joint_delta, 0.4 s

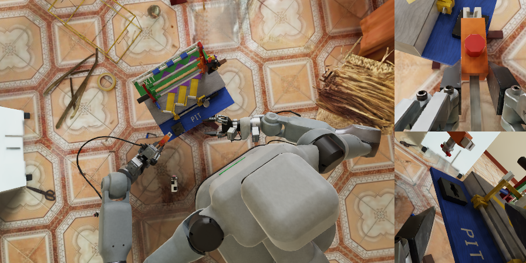R joints -93 46 2 119 -27 18 -4, 274 16 350, 54 83 -16, 69 -32 65, 70. L joints 146 -5 -88 -118 -41 10 45, 317 218 376, 18 -66 -73, -97 -25 -1, 22. Camera 223 91 1533, 4 -3 -100, -56 -83 0

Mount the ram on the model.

R500500500500500500500501 L508614513545480459500478
